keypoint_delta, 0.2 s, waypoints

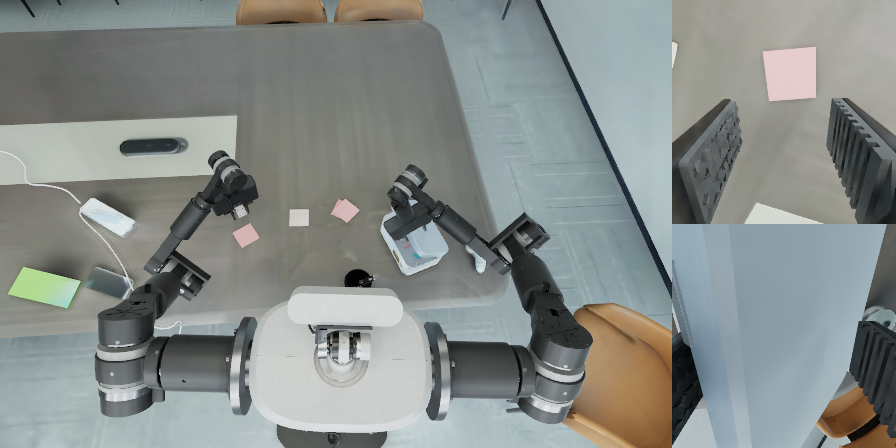R 281 1178 579, 36 93 9, 84 -36 39, 59. L -291 1154 633, 0 100 0, -87 0 -50, 40. Camera 1345, 2 89 46, 100 -2 0

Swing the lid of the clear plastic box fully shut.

R492511496500503500513492506 L500500500503500502496500498
